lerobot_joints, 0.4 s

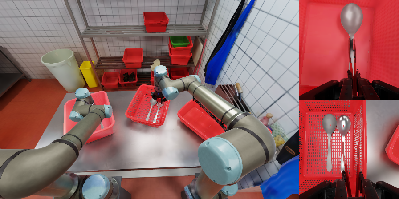R joints 109 -81 91 -107 -95 -141, 514 -36 274, 13 -5 -99, -33 -94 1, 24. L joints 87 -91 120 -125 -86 -209, 469 462 161, 12 6 -99, 46 -89 0, 8. Camera -94 53 986, 66 -1 -75, -3 -100 -1
{"right_j1.pos": 109.2, "right_j2.pos": -80.9, "right_j3.pos": 91.1, "right_j4.pos": -107.1, "right_j5.pos": -95.0, "right_j6.pos": -141.4, "right_grip.pos": 27, "left_j1.pos": 87.4, "left_j2.pos": -91.2, "left_j3.pos": 120.0, "left_j4.pos": -125.5, "left_j5.pos": -86.0, "left_j6.pos": -208.9, "left_grip.pos": 10}

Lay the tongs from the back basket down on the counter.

{"right_j1.pos": 109.2, "right_j2.pos": -80.9, "right_j3.pos": 91.1, "right_j4.pos": -107.1, "right_j5.pos": -95.0, "right_j6.pos": -141.4, "right_grip.pos": 25, "left_j1.pos": 87.5, "left_j2.pos": -91.7, "left_j3.pos": 119.6, "left_j4.pos": -124.7, "left_j5.pos": -86.0, "left_j6.pos": -208.8, "left_grip.pos": 0}
